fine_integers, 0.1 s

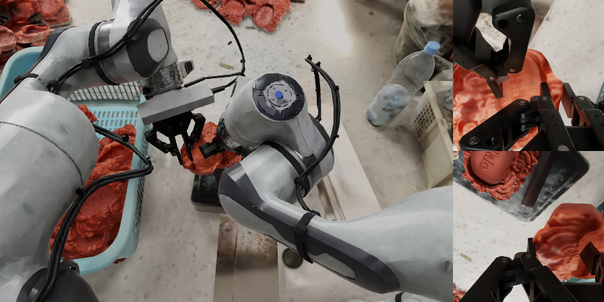R 444 -53 309, 36 13 -92, -33 94 0, 52. L 434 36 309, -50 -8 -86, -17 99 0, 18. Camera 84 26 954, 47 -11 -88, -24 -97 0
44411,-5260,30878,-4619,27101,990,5201,43387,3619,30858,2238,-26044,585,1799

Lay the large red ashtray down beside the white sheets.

44422,-5267,30834,-4619,27102,990,1182,43392,3610,30838,2238,-26044,587,0
